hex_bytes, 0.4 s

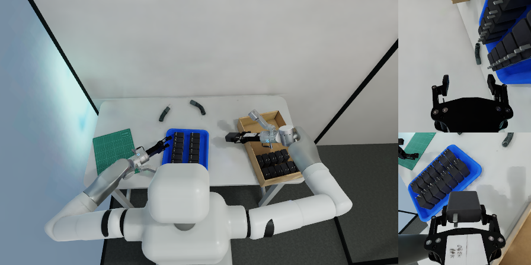R 192 1038 621, -77 55 32, 57 37 74, 56. L -156 1062 606, 70 23 67, -28 96 -3, 69. Camera 1218, 0 85 53, 100 0 0

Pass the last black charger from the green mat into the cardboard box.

67A96C5FB7D861D5E465A9228BA7785C8914933000
